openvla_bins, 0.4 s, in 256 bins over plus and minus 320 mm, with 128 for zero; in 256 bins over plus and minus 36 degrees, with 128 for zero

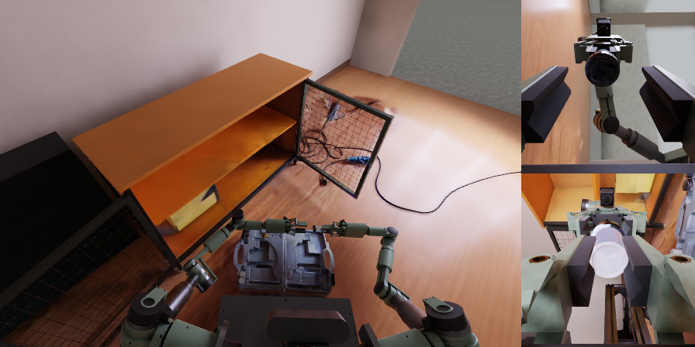R 319 279 1209, -100 -3 5, 2 67 74, 19. L 221 272 1213, 100 3 -6, -2 -66 -75, 53. Camera 1455, -1 -67 -74

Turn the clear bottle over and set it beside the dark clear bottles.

128 128 128 128 128 128 26 132 129 128 127 128 130 184
